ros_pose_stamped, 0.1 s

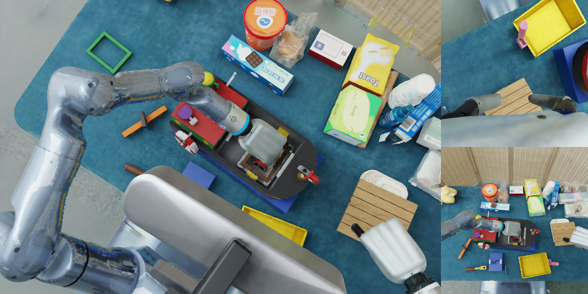R 342 -278 241, -16 6 -98, 35 94 0, 36, tips -15 100 119, -28 132 136, -31 81 85, -49 78 81, -63 79 64. L 395 40 103, -27 17 -95, 0 -98 -18, 21, tips 16 99 116, 35 121 133, 29 80 71, 47 78 67, 63 84 55. Camera 216 14 1083, 14 10 -99, 58 -82 0
right_pose: {position: {x: 0.3416, y: -0.2776, z: 0.2407}, orientation: {x: -0.179, y: -0.980, z: -0.016, w: 0.087}}
right_gripper: {position: 0.0359}
right_thumb: {thumb_x: -0.0153, thumb_y: 0.0997, thumb_z: 0.1194}
right_index: {index_x: -0.0282, index_y: 0.1318, index_z: 0.1358}
right_middle: {middle_x: -0.0310, middle_y: 0.0813, middle_z: 0.0849}
right_ring: {ring_x: -0.0493, ring_y: 0.0781, ring_z: 0.0810}
right_little: {little_x: -0.0630, little_y: 0.0794, little_z: 0.0642}
left_pose: {position: {x: 0.3949, y: 0.0403, z: 0.1034}, orientation: {x: -0.987, y: -0.010, z: 0.136, w: 0.088}}
left_gripper: {position: 0.0206}
left_thumb: {thumb_x: 0.0157, thumb_y: 0.0994, thumb_z: 0.1161}
left_index: {index_x: 0.0354, index_y: 0.1205, index_z: 0.1335}
left_middle: {middle_x: 0.0294, middle_y: 0.0802, middle_z: 0.0714}
left_ring: {ring_x: 0.0474, ring_y: 0.0783, ring_z: 0.0667}
left_little: {little_x: 0.0627, little_y: 0.0838, little_z: 0.0548}

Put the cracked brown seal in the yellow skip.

right_pose: {position: {x: 0.3415, y: -0.2776, z: 0.2406}, orientation: {x: -0.179, y: -0.980, z: -0.016, w: 0.087}}
right_gripper: {position: 0.0410}
right_thumb: {thumb_x: -0.0152, thumb_y: 0.1000, thumb_z: 0.1189}
right_index: {index_x: -0.0282, index_y: 0.1314, index_z: 0.1357}
right_ring: {ring_x: -0.0493, ring_y: 0.0782, ring_z: 0.0811}
left_pose: {position: {x: 0.3938, y: 0.0400, z: 0.1003}, orientation: {x: -0.987, y: -0.009, z: 0.136, w: 0.085}}
left_gripper: {position: 0.0000}
left_thumb: {thumb_x: 0.0136, thumb_y: 0.1017, thumb_z: 0.1107}
left_index: {index_x: 0.0348, index_y: 0.1151, index_z: 0.1314}
